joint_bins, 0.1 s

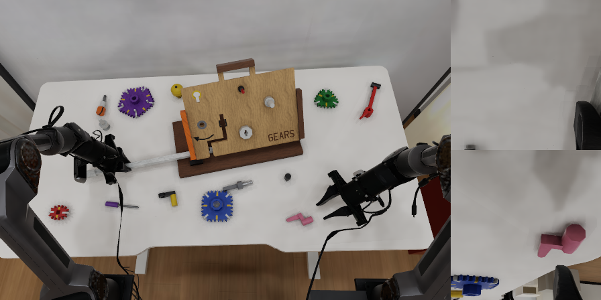R joints -10 121 -43 46 51 17, 210 -220 59, -26 61 -75, -92 -39 0, 30. L joints 15 121 -60 -25 33 -65, 340 341 41, 6 -26 -96, 98 20 0, 14. Camera 14 -10 873, 41 6 -91, 2 -100 -6

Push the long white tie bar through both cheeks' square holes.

128 128 128 128 128 128 75 126 128 128 128 128 126 0
